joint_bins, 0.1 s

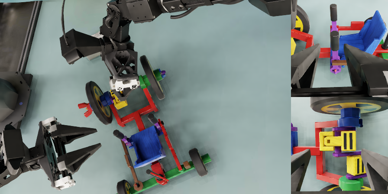R joints -11 26 -6 32 60 -50, 12 54 114, -39 31 -87, 87 43 -23, 64. L joints -48 12 43 -84 -71 33, -125 90 135, 45 -86 -25, -89 -47 1, 29. Camera -244 -205 707, 34 29 -89, 10 -96 -27

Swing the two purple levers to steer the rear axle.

128 128 128 128 128 128 242 124 125 128 123 125 131 114
